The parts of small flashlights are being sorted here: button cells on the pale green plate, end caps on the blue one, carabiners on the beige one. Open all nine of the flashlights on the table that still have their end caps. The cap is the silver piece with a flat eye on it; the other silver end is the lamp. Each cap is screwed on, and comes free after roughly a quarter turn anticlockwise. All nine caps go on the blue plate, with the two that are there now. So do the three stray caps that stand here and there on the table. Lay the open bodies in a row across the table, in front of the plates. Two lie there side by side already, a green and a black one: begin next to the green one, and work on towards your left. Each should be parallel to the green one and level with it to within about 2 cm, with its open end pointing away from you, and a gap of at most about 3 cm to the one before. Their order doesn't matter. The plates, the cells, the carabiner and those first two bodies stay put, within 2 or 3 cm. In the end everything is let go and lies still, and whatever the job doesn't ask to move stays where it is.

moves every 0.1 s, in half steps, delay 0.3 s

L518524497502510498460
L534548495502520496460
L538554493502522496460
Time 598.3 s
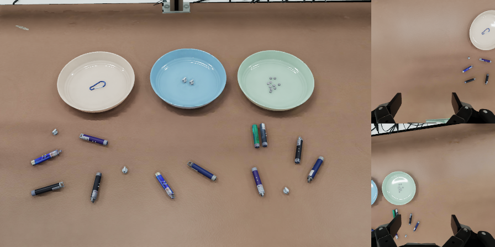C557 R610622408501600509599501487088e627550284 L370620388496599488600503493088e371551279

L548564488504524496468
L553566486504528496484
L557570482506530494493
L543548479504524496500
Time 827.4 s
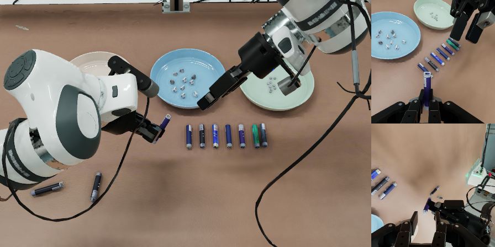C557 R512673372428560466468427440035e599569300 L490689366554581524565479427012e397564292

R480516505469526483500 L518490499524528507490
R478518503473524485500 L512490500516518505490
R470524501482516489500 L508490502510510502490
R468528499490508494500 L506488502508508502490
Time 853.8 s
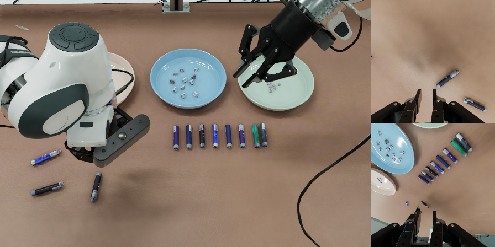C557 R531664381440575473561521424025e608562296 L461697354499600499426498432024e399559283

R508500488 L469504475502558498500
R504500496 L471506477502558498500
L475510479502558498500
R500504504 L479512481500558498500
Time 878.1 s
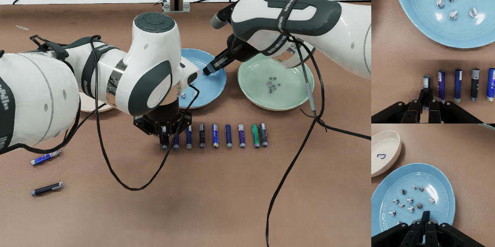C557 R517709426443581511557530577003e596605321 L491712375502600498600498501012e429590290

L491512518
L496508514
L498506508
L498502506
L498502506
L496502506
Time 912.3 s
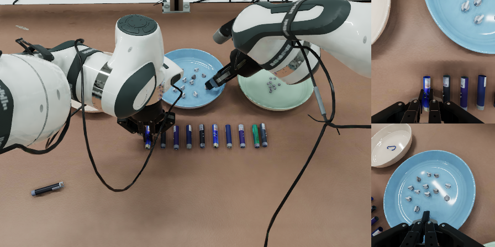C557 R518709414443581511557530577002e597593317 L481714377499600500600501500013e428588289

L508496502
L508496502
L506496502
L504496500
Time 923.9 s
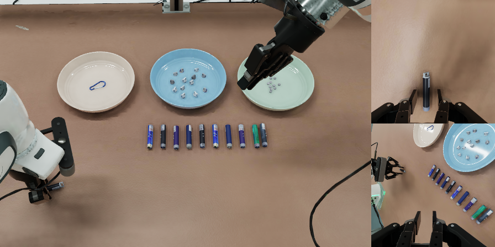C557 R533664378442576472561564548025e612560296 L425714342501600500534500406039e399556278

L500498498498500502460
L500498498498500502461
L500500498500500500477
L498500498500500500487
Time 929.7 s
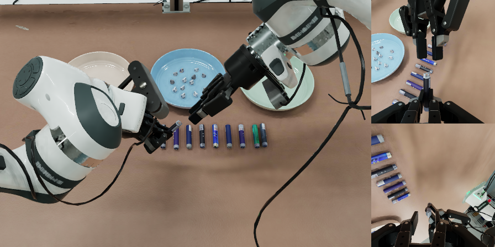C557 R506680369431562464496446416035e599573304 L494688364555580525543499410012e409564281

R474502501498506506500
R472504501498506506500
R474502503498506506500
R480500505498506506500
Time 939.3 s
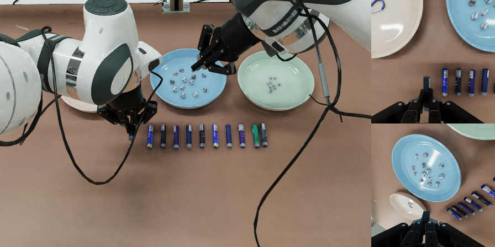C557 R509685408438578503540535415003e594582308 L472705376501600499600499501012e425579284

R501560528498524496497 L524522507
R499540522498518498497 L524516507
R495532520500512500497 L526516507
R495526518502508502497 L526516507
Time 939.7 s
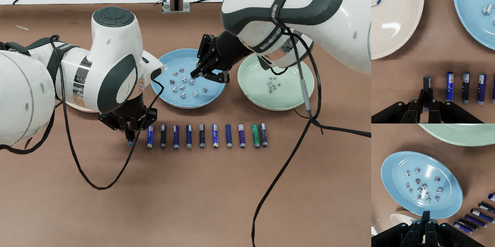C557 R509697412442581508529529409003e591589311 L471710376498600499600502501012e427583285

R497524518504508502497 L526516505
R497524518504506504497 L526516505
R495518516504506504497 L526514505
R493514516504506504497 L528512505
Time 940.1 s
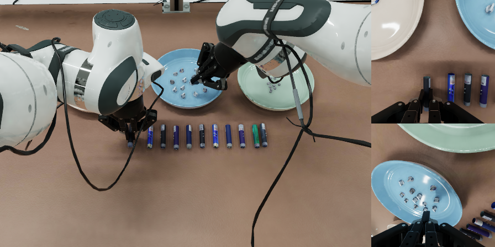C557 R509703412444582509526527407003e589593312 L471711376498600499600502501012e428584286

R493512516504504504497 L528510505
R491510516504504506497 L528508505
R493512516504504506497 L528508505
R494508514504504506497 L526508505
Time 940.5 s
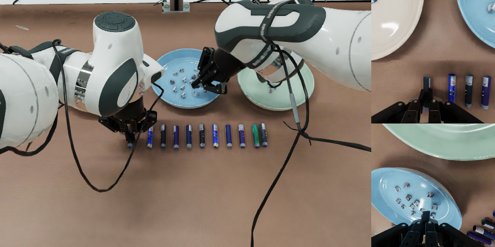C557 R509708412444583509525527407003e589596313 L471713376498600499600502501012e428584286

R495504516504504506497 L524508503
R495498516504504506497 L520506503
R495496516504504506497 L518506503
R496496514504502506497 L518504503
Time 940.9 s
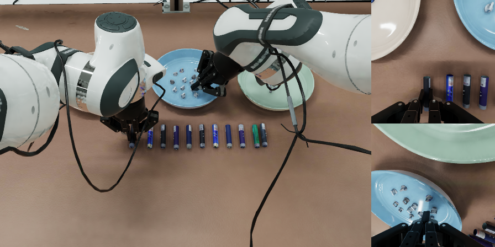C557 R509710412444583509525527407003e588597313 L472713377498600500600502500012e428585286

R496496514504502506497 L518504503
R496496514504502506497 L516504501
R498494514504502506497 L512504500
R498494514504504506497 L506504500
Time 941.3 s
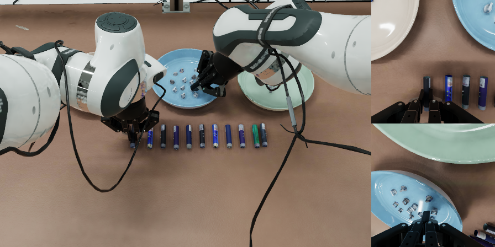C557 R509710412444583509525527407003e588598313 L473713377499600500600501501012e428585286

R498496512504502504497
R498496512504502504497
R498496510
R498496510
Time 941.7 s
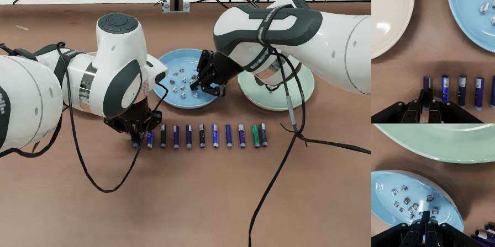C557 R509710413444582509524527407003e588598314 L474713377500600500600500501012e428586287

R498496510504502504523 L502500500500500500514
R500496510504502504523 L500500500500500500513
R500496510504502504523 L500500500500500500513
R500498510504500504510 L500500500500500500505
R500498508
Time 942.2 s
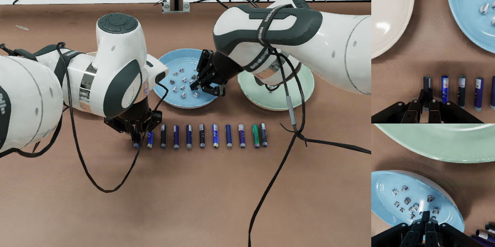C557 R509710413444582510524527407009e588598314 L474713377500600500600500501016e428586287

R500498508
R498496508
R498496508
R498496508
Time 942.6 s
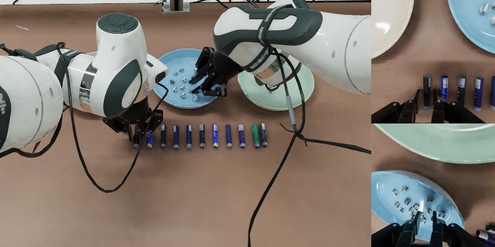C557 R509710413443582510524527407025e589598314 L474713377500600500600500501025e428586287

R500496510
R500496510
R500460508502502502500 L500464500
R500424506502502500500 L498430500
R514386494500502494500 L490386498
R535356477498502488500 L476350489
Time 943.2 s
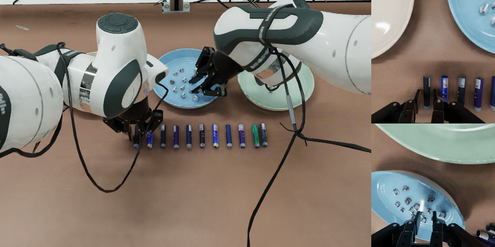C557 R509709414443582510524528407025e589598314 L474713377501600500600499501025e428585286

R562374452495500482500 L451354480
R585402429493500480500 L431374474498500506500
R601434415491500478500 L413404465496500506500
R589464423491502482500 L421442461496500508500
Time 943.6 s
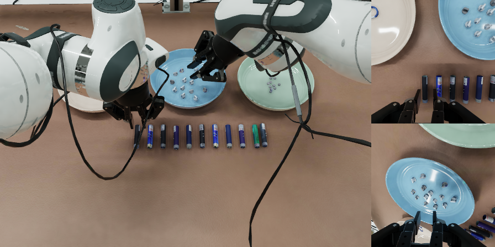C557 R508693416443581513523531408025e590590311 L475698380503600501600497501025e425580285

R591476421489502480500 L413460457496500508500
R593480421491502478500 L405468459498502508500
R601480417491502476500 L393468458498504506500
R585478427491502480500 L411470461498504504500
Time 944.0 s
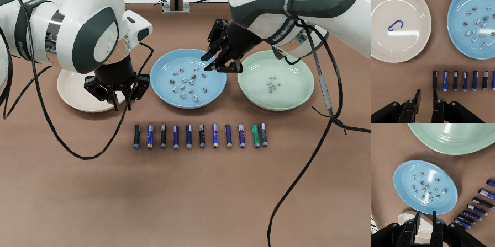C557 R517685411448584512525529408025e593579305 L468687381503600501600497503025e419572282

R587476423491502480500 L409470461500506504500
R593476421491502478500 L405472461500506504500
R601476415491502474500 L395474462500506504500
R585478425491502478500 L413478463500506502500
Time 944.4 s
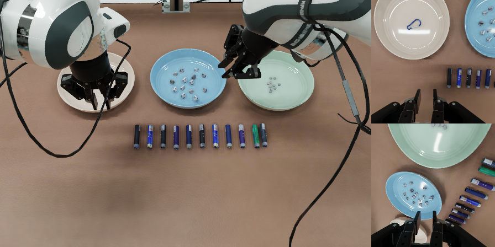C557 R527684403455589510527524407025e596571299 L455683379502600500600498504025e413566280

R587476421491502478500 L411478463500506502500
R591478419491502476500 L409478463500506502500
R601480415491502472500 L399478462500506502500
R585480425491502478500 L417480465500506500500
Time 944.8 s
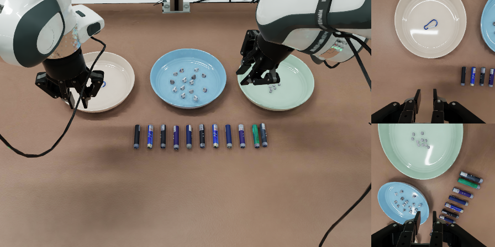C557 R537682397463593508529520407025e598565294 L445682378501600500600499504025e408561278

R585478423491504476500 L413478463500506500500
R589478421491504474500 L411478463500506500500
R591480421491504472500 L409480463500506500500
R581480427493502476500 L419482463498506498500
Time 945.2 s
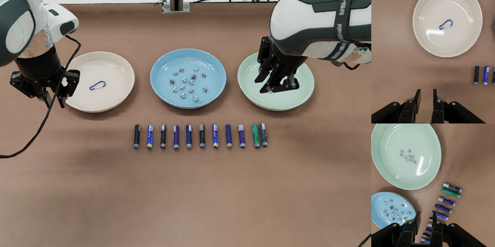C557 R547681391474596506532514406025e601560289 L433680377500600500600500504025e402557277

R572482432493502480500 L445486466498508498500
R566482438493502482500 L469488469500508498500
R560484444495504482500 L485492471500508500500
R554484450495504484500 L491494474500508502500
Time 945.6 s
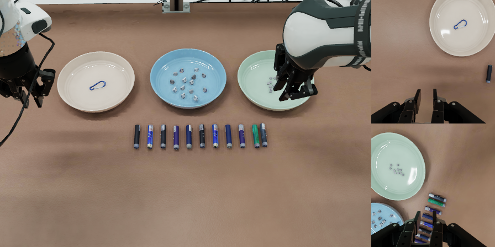C557 R556680384486599504533508406025e605556285 L422678376500600500600500504025e396554275

R546486454496504486500 L493496476500508502500
R544486455496502488500 L493496476500506502500
R541486459496502488500 L493496476500506502500
R541486459496502490500 L493496476500506502500
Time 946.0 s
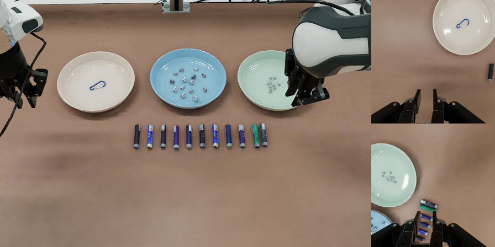C557 R562679380493600502533504406025e607554282 L420677375501600500600499504025e394553274

R541486459496504490500 L493496476500506502500
R537486463496504490500 L493496476500506502500
R531486465496504492500 L495494478
R527488469498502494500 L499492482
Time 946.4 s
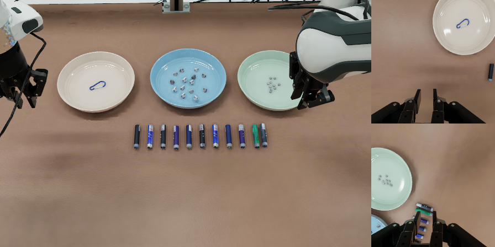C557 R564678378496600501533502406025e608553281 L420677375501600500600499504025e393553274

R525488471498502494500 L500494488
R525488473498502494500 L500496494
R525488473498502496500
R525488473
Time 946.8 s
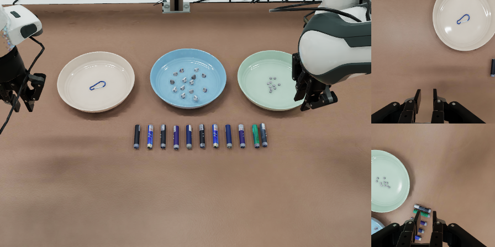C557 R566678377498600501533501406025e608553281 L419677372500600500600500501025e392552273

R525488473
R525488473
R525488473
R521488475
R513490480
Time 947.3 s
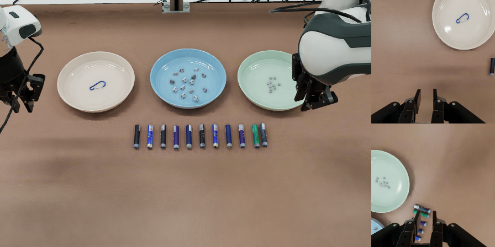C557 R566678377498600501533501406025e609553280 L419677372500600500600500501025e391552273

R504492488
hold
R498502504
R498504508
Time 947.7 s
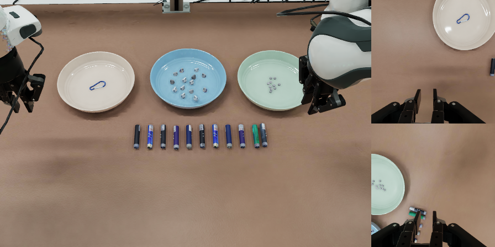C557 R569677374499600500533500405025e611551279 L419677372500600500600500501025e391552273

R500506508
R500506510
R498506510
R498504510
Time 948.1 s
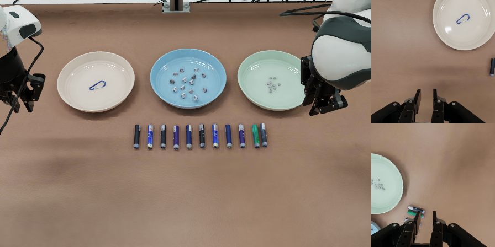C557 R569676372499600500532500405025e612550278 L419677372500600500600500501025e391552273

R498504510
R498504510
R498504510
R498504510
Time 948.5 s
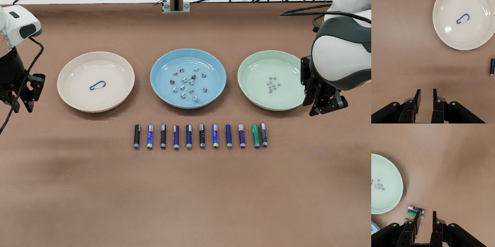C557 R569676372499600500532500405025e612550278 L419677372500600500600500501025e391552273

R498504510
R498504510
R498504510
R498504510
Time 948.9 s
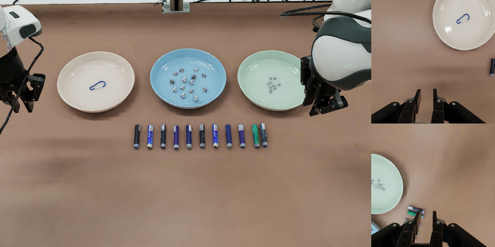C557 R569676372499600500533500405025e612550278 L419677372500600500600500501025e391552273

done
